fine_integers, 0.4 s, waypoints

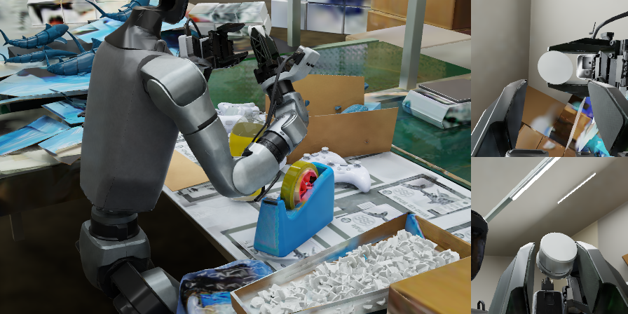R 231 7 351, -7 62 78, 74 56 -38, 32. L 215 47 334, 28 -87 40, -11 -45 -89, 50. Camera -353 -1110 642, 40 83 -40, 90 -43 0
23075,716,35083,-6042,-3451,-7808,3164,21502,4670,33372,-4560,16214,-25817,5023

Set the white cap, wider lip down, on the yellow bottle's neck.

23081,716,35079,-6037,-3456,-7794,0,21094,4673,33564,-4228,16187,-25972,5086
